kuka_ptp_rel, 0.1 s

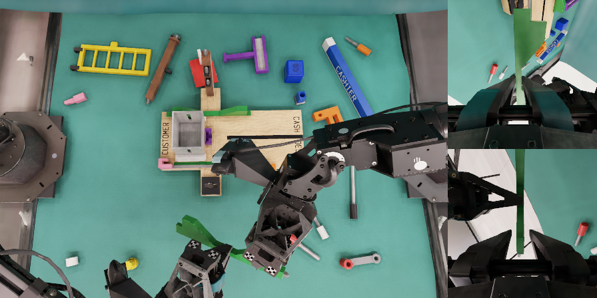R joints 8 4 16 47 52 18, -186 -45 189, -63 30 -72, 58 -44 -69, 24. L joints -41 27 -11 49 82 143, -188 13 163, 60 -45 -67, 72 -6 69, 8. Camera -130 10 673, 22 0 -98, 0 -100 0

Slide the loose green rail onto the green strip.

R: PTP_REL {A1 0.07, A2 -0.05, A3 0.12, A4 0.11, A5 -0.03, A6 -0.23}
R: GRIP(20.8)
L: GRIP(0.0)
